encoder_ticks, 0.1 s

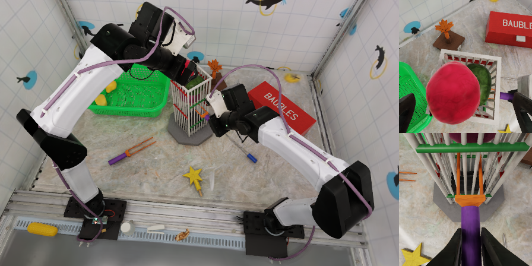R joints 36 78 60 -32 -6 -6, 291 -72 182, 47 45 -76, 69 -72 0, 18. L joints -38 102 122 -66 0 0, 358 32 355, 56 -43 -71, -61 -79 0, 95. Camera -156 -47 829, 52 2 -85, 8 -100 2
2463,2934,2733,1680,1977,1985,18,1615,3209,3442,1297,2050,2053,95

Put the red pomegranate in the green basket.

2465,2932,2729,1681,1981,1986,0,1625,3217,3381,1361,2049,2051,96
